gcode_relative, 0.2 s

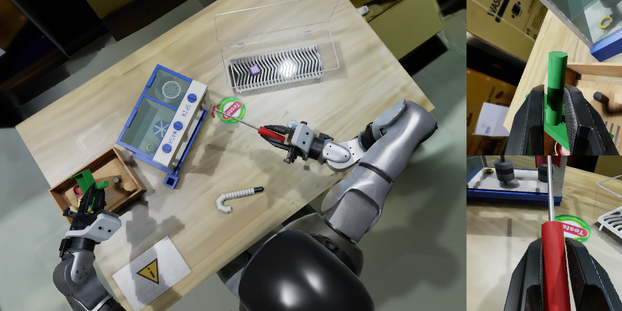R 204 -197 78, 93 30 -24, 32 -95 5, 17. L 392 140 129, 57 -73 -37, -68 -17 -72, 13. Camera 149 -13 835, 10 -12 -99, -76 -65 0

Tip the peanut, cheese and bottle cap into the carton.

T1 G91 G1 X0.0 Y0.0 Z0.0 A0.0 B0.0 C0.0 S0.0
T2 G91 G1 X0.8 Y3.9 Z3.1 A-3.0 B0.4 C0.3 S0.0
